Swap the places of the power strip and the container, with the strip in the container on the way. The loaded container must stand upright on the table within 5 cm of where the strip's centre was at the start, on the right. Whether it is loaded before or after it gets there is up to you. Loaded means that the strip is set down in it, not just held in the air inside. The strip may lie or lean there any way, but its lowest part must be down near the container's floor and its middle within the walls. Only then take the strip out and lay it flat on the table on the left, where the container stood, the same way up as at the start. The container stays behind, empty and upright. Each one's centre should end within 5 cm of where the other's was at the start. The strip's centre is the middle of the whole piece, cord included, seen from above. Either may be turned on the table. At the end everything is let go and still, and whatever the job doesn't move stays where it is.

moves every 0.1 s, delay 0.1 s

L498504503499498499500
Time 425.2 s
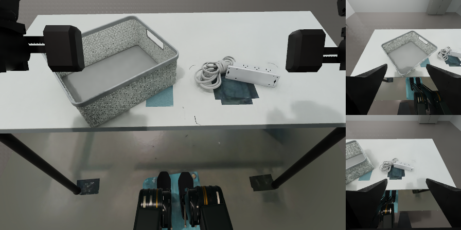C555 R570564330500568573600498501087 L445558328499564577600501501087

L493516510496491497500
L486532518493482496500
L481545523492475495500
L479551523492472495500
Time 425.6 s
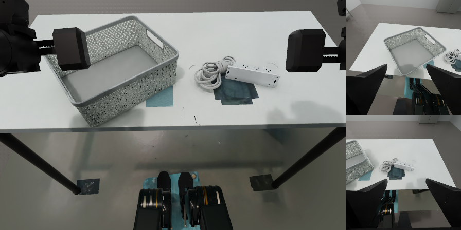C555 R570564330500568573600498501086 L441567332489569572598498517087

L479552520493471496500
L481547515495473498500
L485538510497478500500
L490523505499486501500
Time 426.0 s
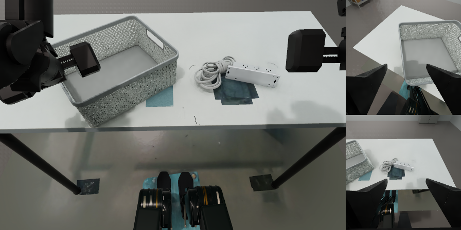C555 R570564330500568573600498501086 L433587339467575557585497553087

L496509502500494500500
hold
hold
hold
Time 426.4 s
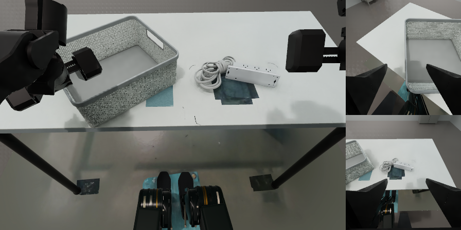C555 R570564330500568573600498501086 L431592340462576553580498560087

hold
R499502505
R496508518497499500500
R493517534494497500500
R489526547492495500500
R487536555490495499500
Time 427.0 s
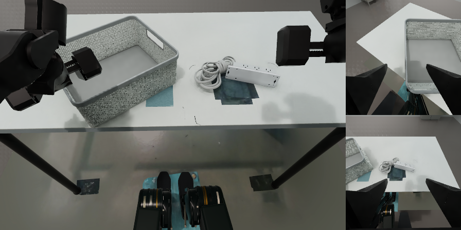C555 R568569339499572570600498504086 L431591340462575553580498560087

R485544557490495499500
R484549554490495499500
R485548546491495500500
R488541535493496500500
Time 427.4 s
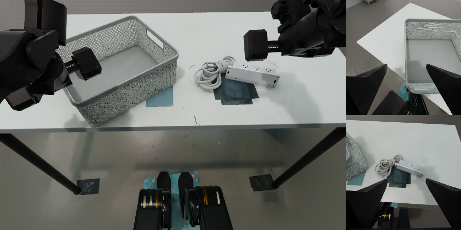C555 R562588360495581558599498511086 L431591340462575553580498560087

R492527521496498500500
R496511509
R498501502
hold
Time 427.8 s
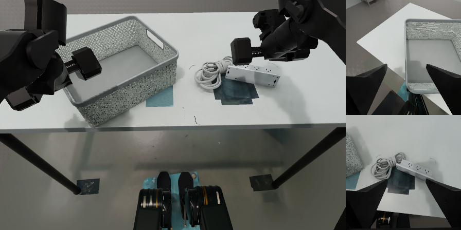C555 R560597368493584554599499514086 L431591340462575553580498560087

hold
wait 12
R506504507500501501500
R520512524501506503500
R537524542502511506500
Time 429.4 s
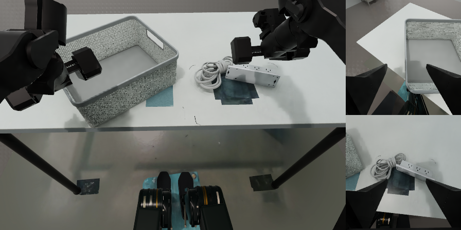C555 R561598370493584554599500513086 L431591340462575553580498560087

R549532550502513507500
R549533544502512507500
R536523528502508504500
R515510512501503502500
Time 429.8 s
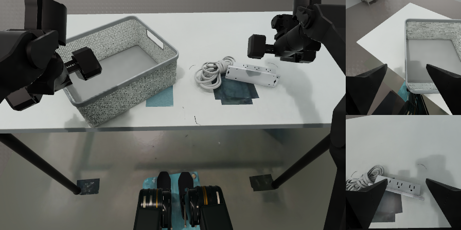C555 R579611386496582557600508496086 L431591340462575553580498560087

R502501503
R498498500
hold
hold
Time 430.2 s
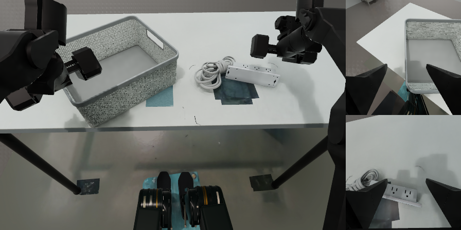C555 R581612388496582557599509494086 L431591340462575553580498560087

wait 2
R500502500500500500460
R500504500499500500460
R500505500499500500468
R500504500499500500490
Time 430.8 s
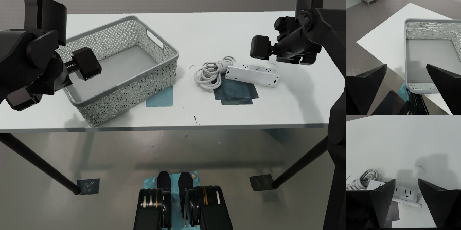C555 R581613388496582557599509494041 L431591340462575553580498560087

R500505500499500500508
R500504500
R500505500498500500500
R500505500
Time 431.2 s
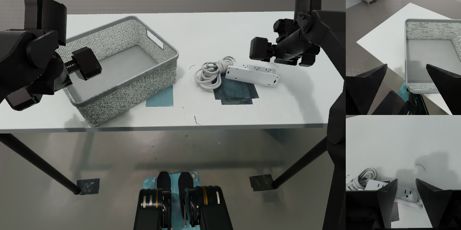C555 R581615388496583556599509494040 L431591340462575553580498560087

R499505500
R499505500499499500467
R500504500500500500467
R501503500500500500481
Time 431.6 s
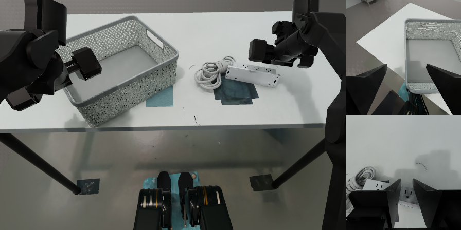C555 R580617388495584555599509494015 L431591340462575553580498560087

R501506500
R500504500499500500506
R500505500
R500504500
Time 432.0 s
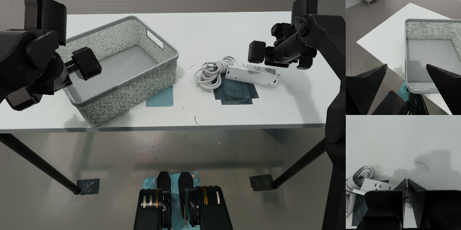C555 R580618388495584554599509494003 L431591340462575553580498560087

R500504500
R500504500
R500503500
R500504500
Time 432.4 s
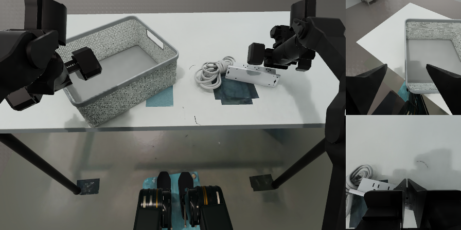C555 R580620388495584554599509494003 L431591340462576553580498560087

R500504500
R500503500
R500500500
hold
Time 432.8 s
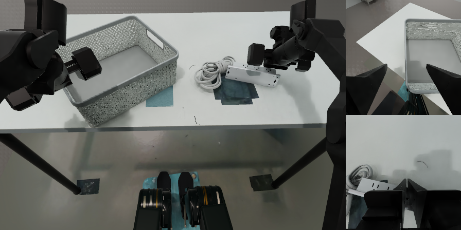C555 R580620388495584555599509494003 L431591340462576553580498560087

hold
hold
hold
R499500494
R498500488499499500500
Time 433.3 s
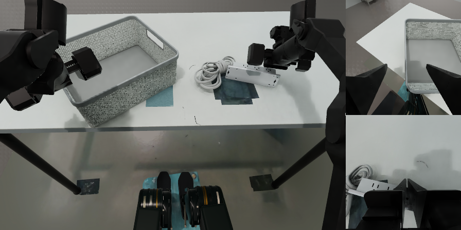C555 R580620388495584554599509494003 L431591340462576553580498560087

R498501485498499500500
R498501485497500500500
R498502487
R497502487
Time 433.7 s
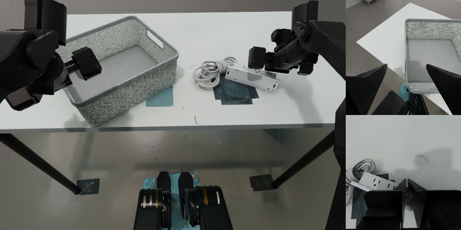C555 R580620382495585552599509494003 L431591340462576553580498560087

R496501486500499500500
R495501486
R495501486
R495501488499499500500
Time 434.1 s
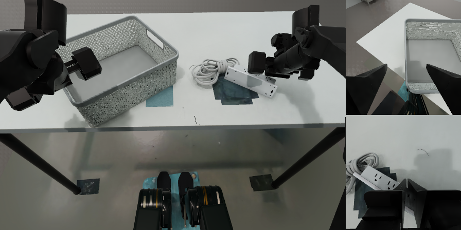C555 R578620377495585552599509495003 L431591340462576553580498560087

R495500488
R493500487500498500500
R492500487
R492501488500498500500
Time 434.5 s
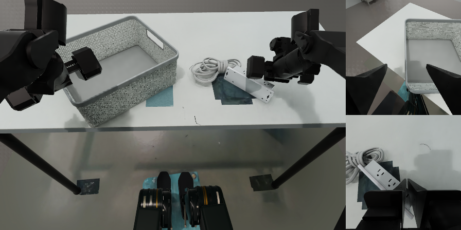C555 R576620372494585552600509497003 L431591340462576553580498560087

R494501489
R492501489500498500500
R491500489
R490500489500498500500
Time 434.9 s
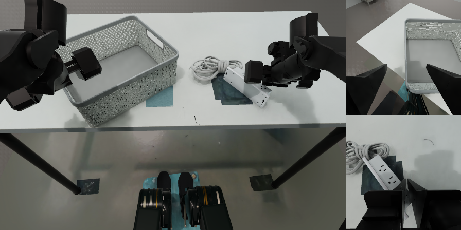C555 R573620367493585552600509499003 L431591340462576553580498560087

R490500488500497500500
R491500490
R491500491500498500500
R489500491500497500500
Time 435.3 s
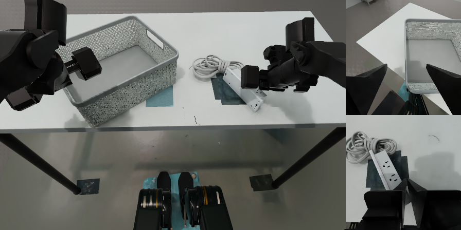C555 R569620363491585551600509502003 L431591340462576553580498560087

R488500491500497500500
R487499491500497501500
R490500492
R497493497
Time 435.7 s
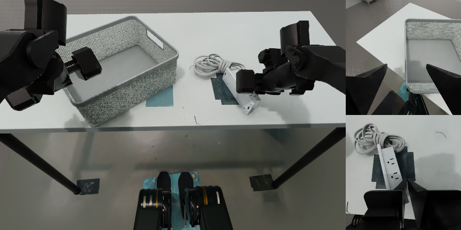C555 R565620360489585551599509506003 L431591340462576553580498560087

R503486502
R504473504
R504465502
R496471505503495498523
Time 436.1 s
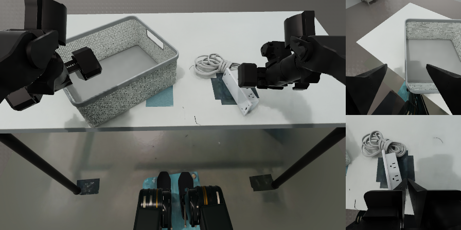C555 R566612361489585551599510506003 L431591340462576553580498560087

R488483508505490497523
R484490509506487497532
R484488509507487497519
R483486510508487497537
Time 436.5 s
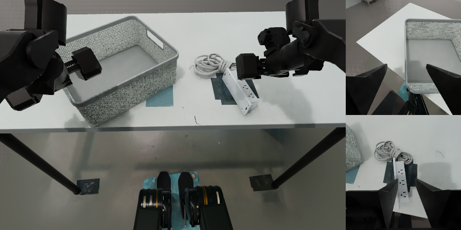C555 R561605364484582555598506520044 L431591340462576553580498560087

R482486511508486497524
R486489508506488498525
R491492505504492499508
R496496502502496500505
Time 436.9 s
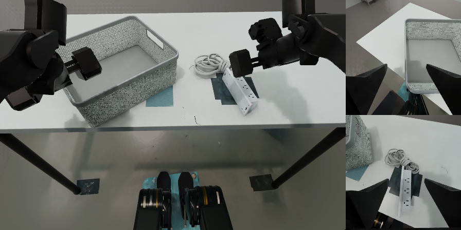C555 R555601367476577559593500537084 L431591340462576553580498560087

R499499501
hold
hold
hold
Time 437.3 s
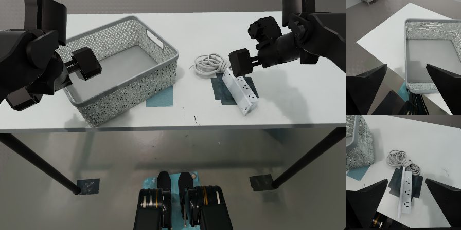C555 R554600368475577559592501539086 L431591340462576553580498560087

R499505501500501500490 L499503501500500500476
R499512503500502500490 L498506502500500500476
R500515504 L497508503500500500490
R500515503500502500500 L497508504500500500510
R500514503 L498508504
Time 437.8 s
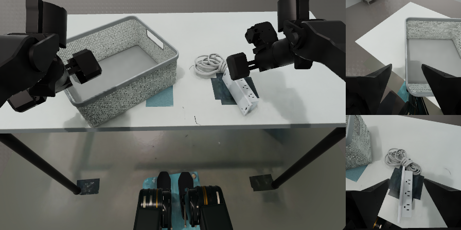C555 R554605369476577559593500538076 L431594340462576553580498560065

R500515503500502500500 L498508503
R499515503500502500500 L497508503
R499510502 L498505502
R500510502500502500489 L499506503500501500477
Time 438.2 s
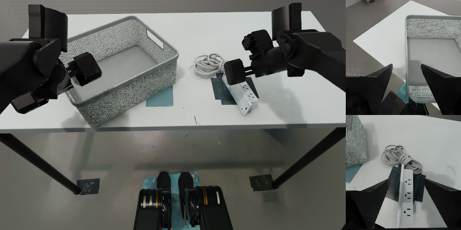C555 R554610370477577560593500536076 L429597342462576553580498560063

R500512503500502500489 L499507503500501501477
R500515503 L498509503500500501490
R500515503500502500500 L497509503500500500510
R500514503500503500500 L497508504
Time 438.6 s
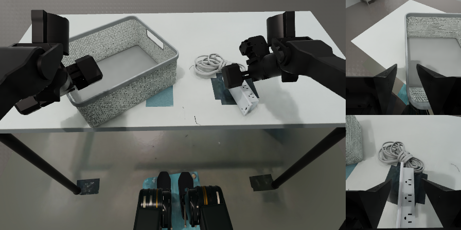C555 R554615371479577560594500534066 L429599343462575554580498560042

R500515503 L498508504
R500515503500502500500 L498508503
R500509502 L498506502
R500508502 L498506502500500500493
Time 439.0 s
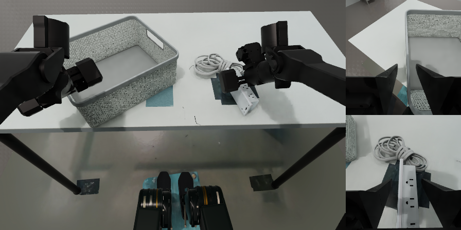C555 R553621372480577561595500531066 L428602344462575554580498560040

R500508502500502500500 L498508503500500500493
R500508502 L498507503500500500495
R500506501 L498505502
R500502500500500500460 L499503501500501500468
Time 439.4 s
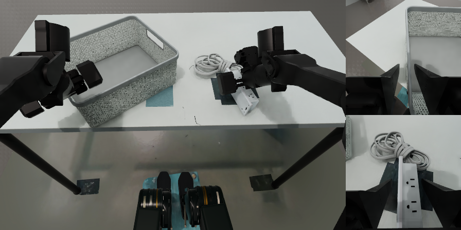C555 R553624372482577561596499529066 L427605345462575554580498560030

R501501500500500500460 L500502500500501500473
R500500500500500500470 L500500500500500500485
R501500500500500500482
R501500500500501500483
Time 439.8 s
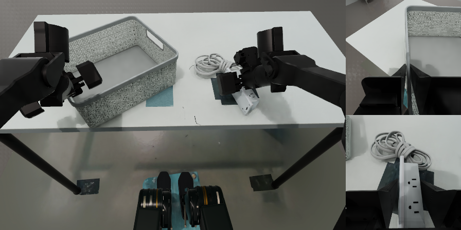C555 R553624372481577561595500530038 L427605345463575554581497559005

R501500500500500499483
R502494500
R503489501
R502489502
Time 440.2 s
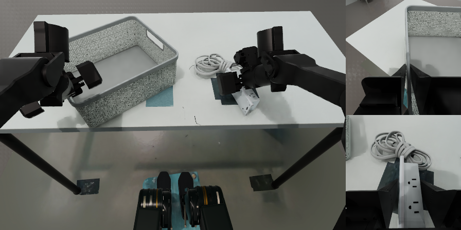C555 R553624372482577561595500530038 L427605345463575554580497559005

R502486502
R502483502
R502482502
R502481502
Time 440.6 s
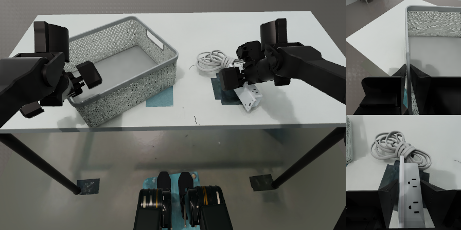C555 R554619373482578560596499529038 L427605345463575554580497559005

R502482502501499501490
R502482502
R502481502
R503482502
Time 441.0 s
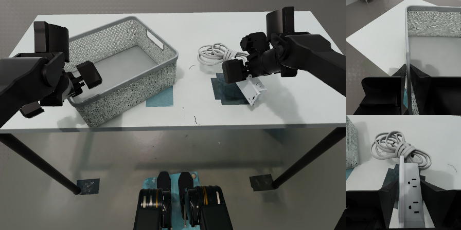C555 R555613374481577560595500530038 L427605345463575554580497559005

R503482502
R502483502
R502482502502499500490
R502486501
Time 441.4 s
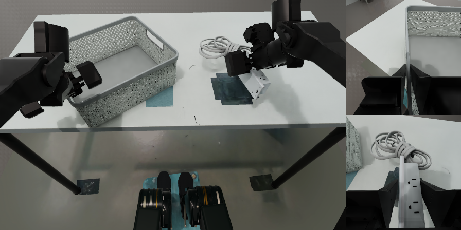C555 R556607374481577560595500530038 L427605345463575554580497559005

R502487501
R502484501
R502482502
R502484502
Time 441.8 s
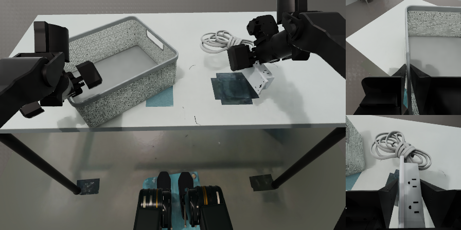C555 R556602375480577561595500531038 L427605345463575554580497559005

R502486501
R502486501
R502490501
R502490501
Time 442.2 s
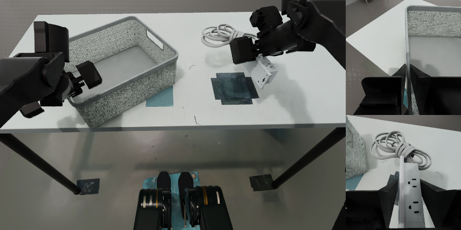C555 R557598376480577561595500531038 L427605345463575554580497559005

R502491501
R501489501
R501490501501499500490
R500491501
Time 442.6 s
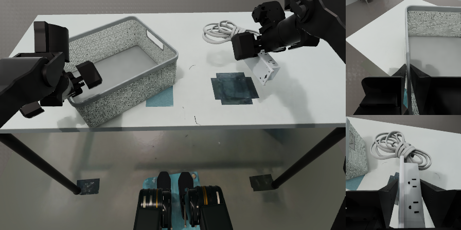C555 R558595376480577561595500531038 L427605345463575554580497559005

R502491501
R501492501
R500492500
R501493500
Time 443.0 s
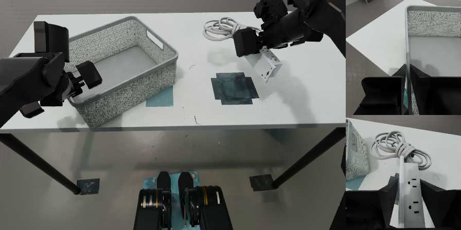C555 R558593377479577561595500532038 L427605345463575554580497559005

R501493500
R501493501
R501495501
R500494500
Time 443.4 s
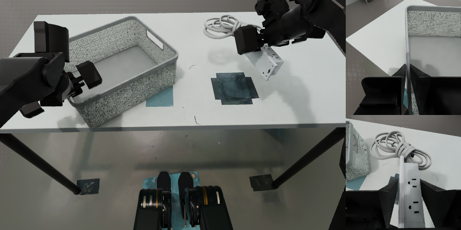C555 R558591377479577561595500532038 L427605345463575554580497559005

R501493500
R501493501
R500492501
R500493501
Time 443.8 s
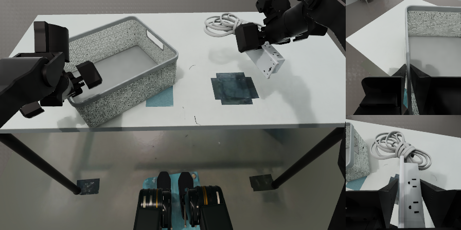C555 R558590377479577561595500532038 L427605345463575554580497559005

R501493500
R501495500
R500497500
R500497500
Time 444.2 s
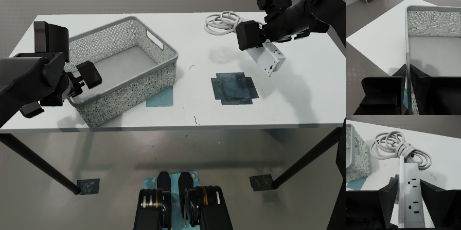C555 R558589377479577561595500532038 L427605345463575554580497559005

R500497500
R500497500
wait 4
L504498502500501500496
L508495504500502500496
L512496506500504500496
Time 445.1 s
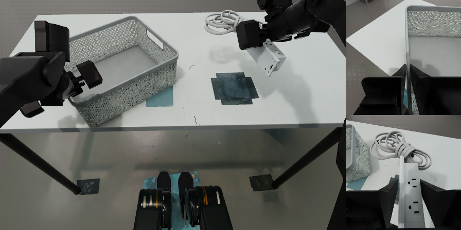C555 R559588377479576561595500532038 L427605345463575554581498559005

L514498506500505500496
L515500506500504500496
L515499507500504500496
L515500507500504500496
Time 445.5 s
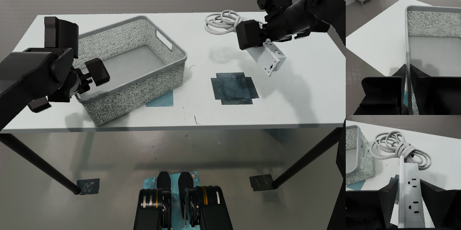C555 R558588377479576561595500532038 L433604348465575556584498555004

L515500506500505500496
L515500506500505500496
L515499507500505500496
L515500506500504500496
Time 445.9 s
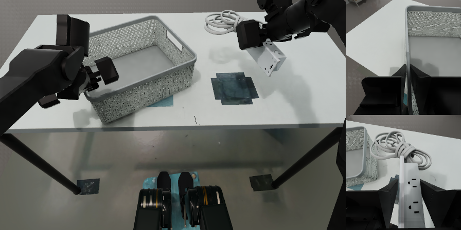C555 R558588377479576561595500532038 L438604350468575558587498550004

L515500506500504500496
L515499506500505500496
L515499507500505500496
L516500507500505500496
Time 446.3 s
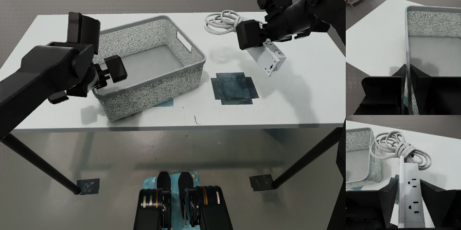C555 R558588377479576561595500532038 L444604353472575560589498545004

L515500506500504500496
L515500505500504500496
L514500506500505500496
L515500506500505499496
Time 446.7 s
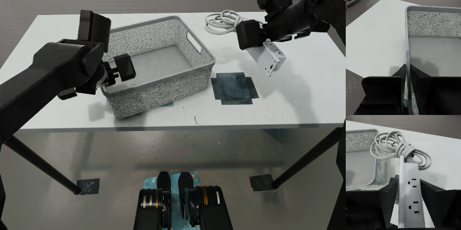C555 R558588377479576561595500532038 L449604355475575561592498540004

L515499506500505499496
L515499506500504500496
L515500506500504500496
L515500505500505500496
